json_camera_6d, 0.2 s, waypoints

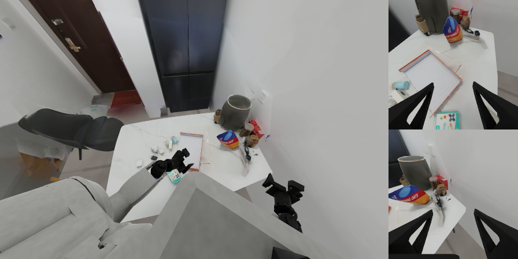R 435 258 555, 48 -45 75, 86 42 -30, 89. L -36 188 686, 65 -1 76, 56 68 -47, 79. Base. Head 31 55. Camera 909, 2 -58 -82
{"right": {"position": [0.435, 0.258, 0.555], "rotation": [0.177, -0.788, -0.589, 0.859, 0.416, -0.298], "gripper": 0.089}, "left": {"position": [-0.036, 0.188, 0.686], "rotation": [0.518, -0.731, -0.444, 0.561, 0.682, -0.468], "gripper": 0.079}, "base": [0.000, 0.000, 0.000], "head": [0.546, 0.952]}

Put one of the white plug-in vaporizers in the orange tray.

{"right": {"position": [0.435, 0.258, 0.555], "rotation": [0.177, -0.788, -0.589, 0.859, 0.416, -0.298], "gripper": 0.089}, "left": {"position": [-0.048, 0.240, 0.678], "rotation": [0.638, -0.643, -0.424, 0.413, 0.751, -0.515], "gripper": 0.079}, "base": [0.000, 0.000, 0.000], "head": [0.546, 0.953]}
